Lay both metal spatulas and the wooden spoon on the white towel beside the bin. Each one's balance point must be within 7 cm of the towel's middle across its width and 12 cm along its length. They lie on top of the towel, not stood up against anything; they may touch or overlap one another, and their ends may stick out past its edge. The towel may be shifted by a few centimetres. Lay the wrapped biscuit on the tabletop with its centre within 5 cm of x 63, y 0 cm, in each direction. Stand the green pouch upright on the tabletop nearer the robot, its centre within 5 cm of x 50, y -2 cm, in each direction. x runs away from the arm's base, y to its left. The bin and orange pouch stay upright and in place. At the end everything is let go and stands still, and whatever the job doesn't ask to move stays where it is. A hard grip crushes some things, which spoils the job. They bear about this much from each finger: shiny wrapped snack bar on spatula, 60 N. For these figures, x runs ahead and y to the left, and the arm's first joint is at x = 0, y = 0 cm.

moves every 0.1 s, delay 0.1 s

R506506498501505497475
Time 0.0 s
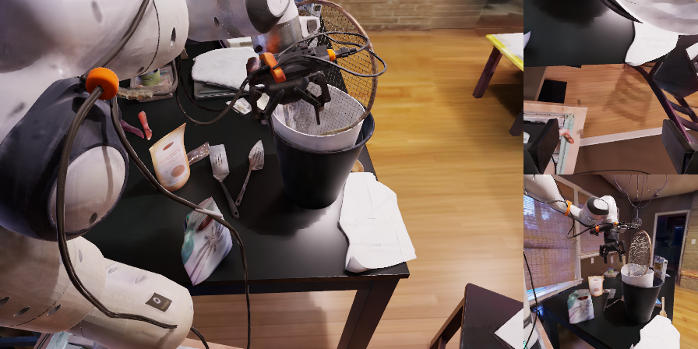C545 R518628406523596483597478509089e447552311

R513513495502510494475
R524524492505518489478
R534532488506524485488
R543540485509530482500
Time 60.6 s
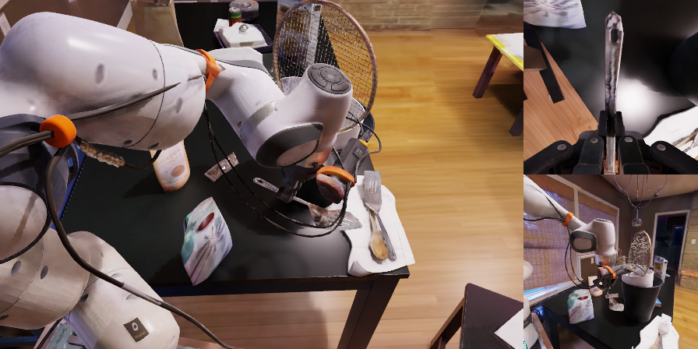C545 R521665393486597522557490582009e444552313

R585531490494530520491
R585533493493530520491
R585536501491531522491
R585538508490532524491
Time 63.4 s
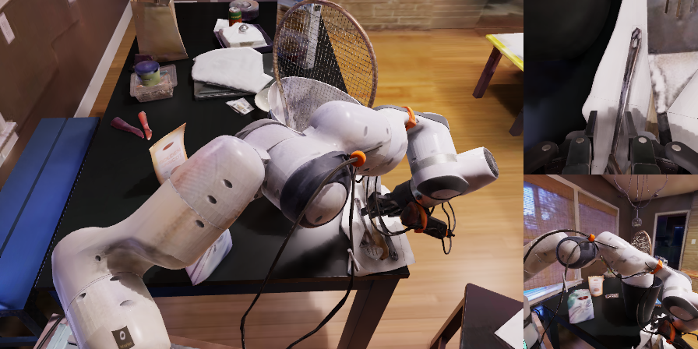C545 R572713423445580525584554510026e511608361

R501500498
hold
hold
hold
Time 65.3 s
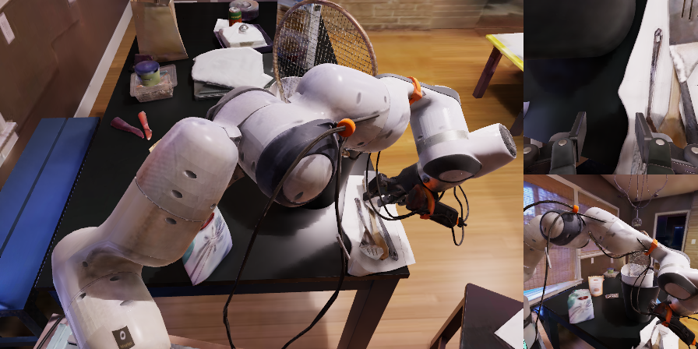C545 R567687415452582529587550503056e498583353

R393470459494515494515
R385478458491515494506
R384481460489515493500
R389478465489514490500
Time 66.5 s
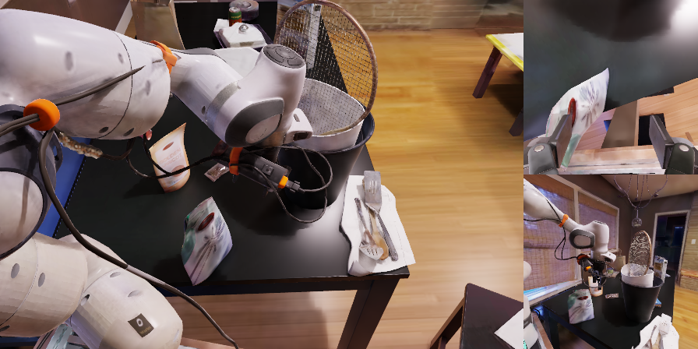C545 R490662400485598509589518458071e433554306

R430495477493512488500
R449511479495510491500
R463522482496508494500e486515473
R476525486498505497500e496508483
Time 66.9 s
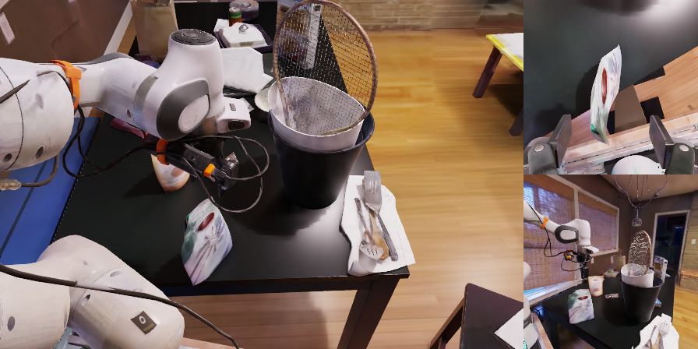C545 R470660396498600501586502448071e419560293

R483523491499504499500
R490516496
R494510498
R496507499
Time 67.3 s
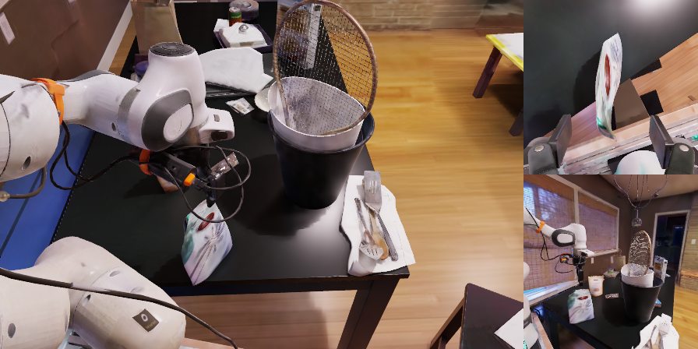C545 R466664393501600498584498445071e418562290

R496506500
R496506500
R496506500
R496505499
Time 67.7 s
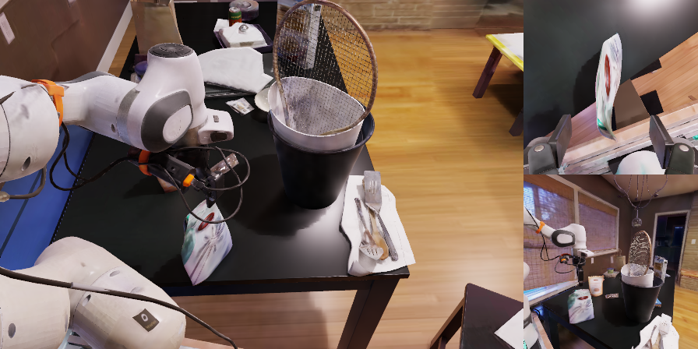C545 R466665393501600498583498445071e418562290

R496504499
R497501500
R498499500
R498498501
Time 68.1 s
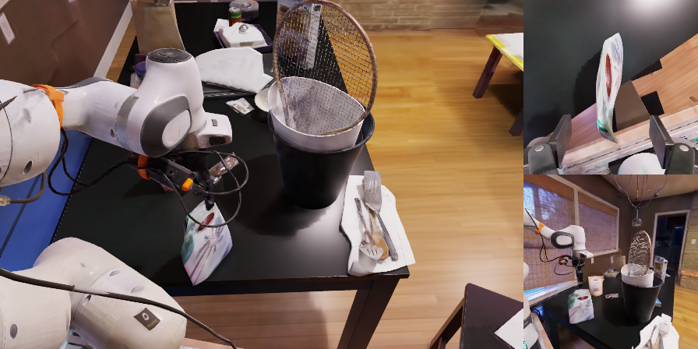C545 R465666393501600499583498445071e418562290

hold
hold
hold
hold
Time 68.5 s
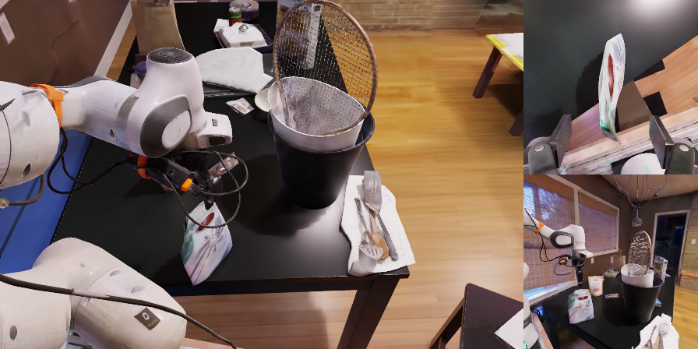C545 R465666393500600500583500444071e418562289

hold
R500515499
R500529499
R500542500
R500547500
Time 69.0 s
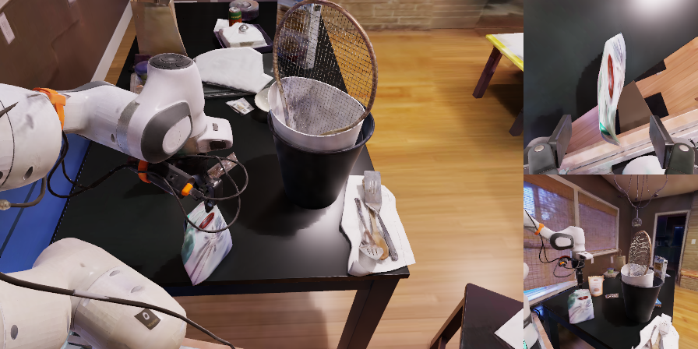C545 R465671393500600501583500444071e419561291

R500538501
R499530502
R499525504
R499519504
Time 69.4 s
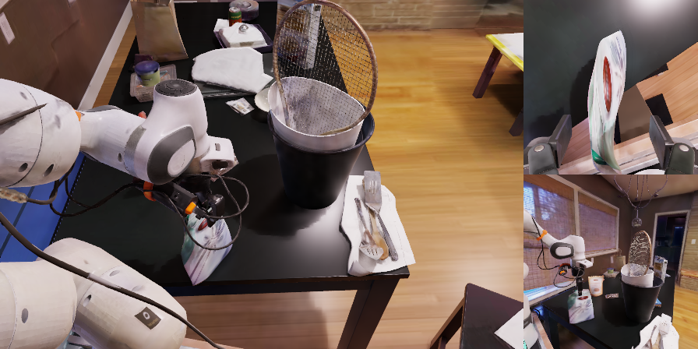C545 R465680392500600500582500443071e422558295

R499516504
R499511503500498500460
R499507503500498500460
R499505503500498500460
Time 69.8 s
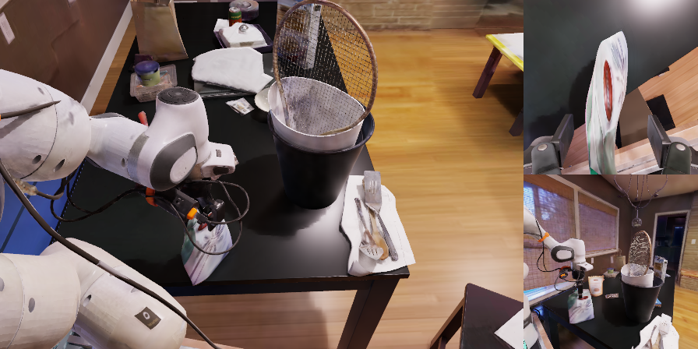C545 R465684392500600500582500443063e424557299

R499503503500498500460
R499503503500498500460
R499503502500498500461
R499503502499498500470
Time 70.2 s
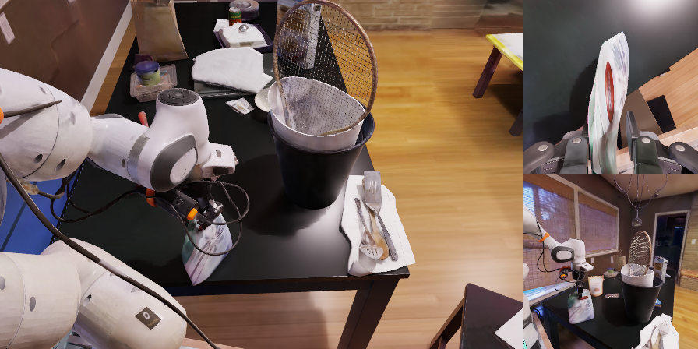C545 R465684393500600501583500444022e424557299

R500502501499498500479
R500502501499499500484
R501502500499500500484
R501502500499500501484
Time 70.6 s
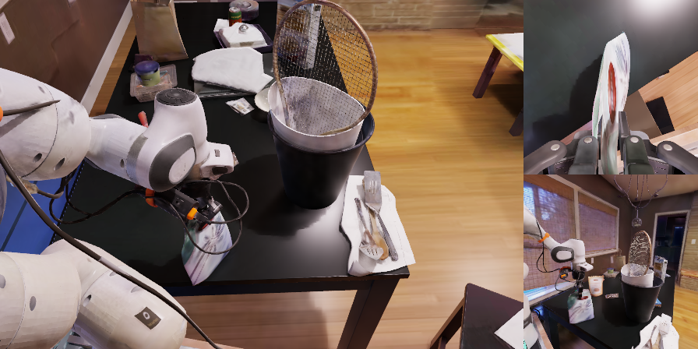C545 R464684393501600501584500445017e424556300

R501502500
R501502500
hold
hold
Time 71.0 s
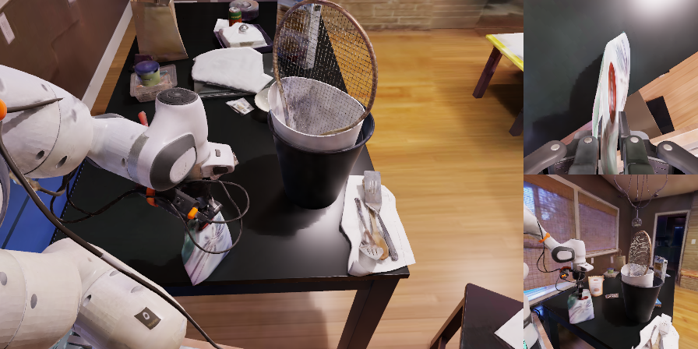C545 R465685393500600500584500445017e425556301

R501496499
R501491499
R501482499
R500472499
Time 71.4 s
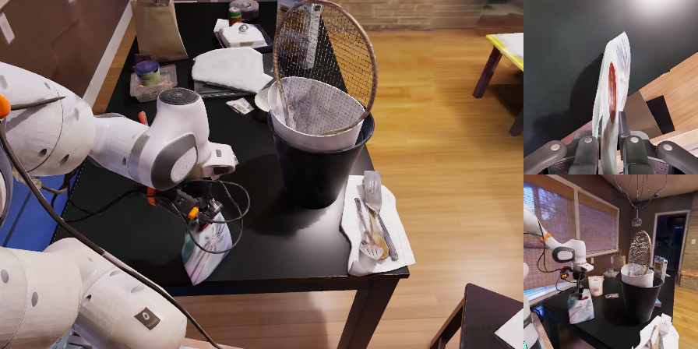C545 R465685393500600500584500445016e425556301

R501472499
R501475499
R502480498
R502485497
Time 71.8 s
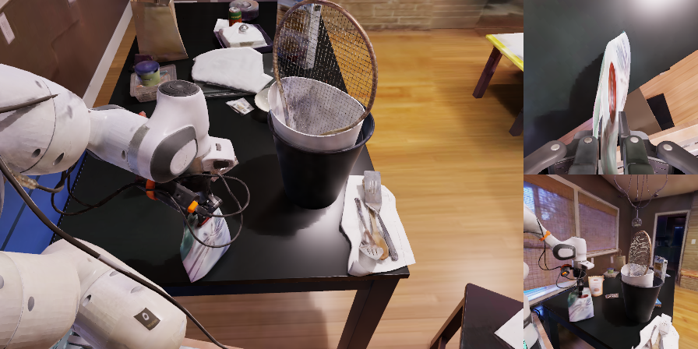C545 R464681394499600499584500445016e424557299

R502486497
R502487497
R502488498
R502491498
